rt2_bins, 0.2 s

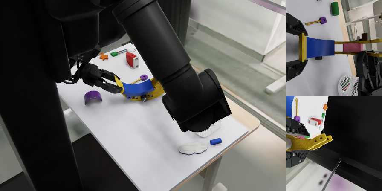R 345 -17 184, 46 88 -15, 85 -38 38, 34. L 176 82 90, 74 -34 -57, -41 -91 1, 61. Camera -320 -720 898, 45 58 -68, 79 -61 0

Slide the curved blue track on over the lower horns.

0 128 128 128 128 128 128 255 128 128 128 128 128 128 194
